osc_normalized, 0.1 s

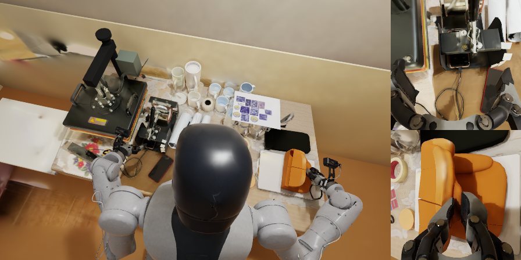R 288 -579 148, 70 20 -68, -9 -93 -36, 9. L 351 354 214, 79 -20 -58, -24 -97 1, 121. Camera -20 19 1212, 42 2 -91, 8 -100 2

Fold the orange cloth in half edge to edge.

[0.003, -0.070, -0.037, 0.018, -0.005, 0.004, 1.00, 0.000, 0.000, 0.000, 0.000, 0.000, 0.000, -1.00]
